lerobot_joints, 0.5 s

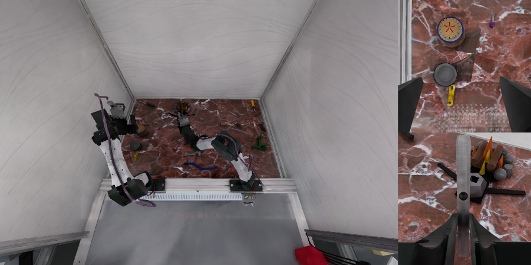R joints 55 127 72 48 34 1, 409 115 106, 93 35 -10, 36 -93 5, 14. L joints 29 61 72 -53 22 19, 265 395 275, 78 0 -62, 0 -100 1, 89. Camera -178 4 964, 51 -1 -86, 0 -100 1
{"right_j1.pos": 54.8, "right_j2.pos": 126.9, "right_j3.pos": 71.9, "right_j4.pos": 48.1, "right_j5.pos": 34.4, "right_j6.pos": 1.0, "right_grip.pos": 16, "left_j1.pos": 28.5, "left_j2.pos": 61.5, "left_j3.pos": 72.1, "left_j4.pos": -53.1, "left_j5.pos": 22.4, "left_j6.pos": 18.7, "left_grip.pos": 100}

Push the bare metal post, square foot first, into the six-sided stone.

{"right_j1.pos": 55.8, "right_j2.pos": 127.5, "right_j3.pos": 71.7, "right_j4.pos": 58.3, "right_j5.pos": 35.8, "right_j6.pos": -1.5, "right_grip.pos": 0, "left_j1.pos": 28.5, "left_j2.pos": 61.5, "left_j3.pos": 72.1, "left_j4.pos": -53.1, "left_j5.pos": 22.4, "left_j6.pos": 18.7, "left_grip.pos": 100}
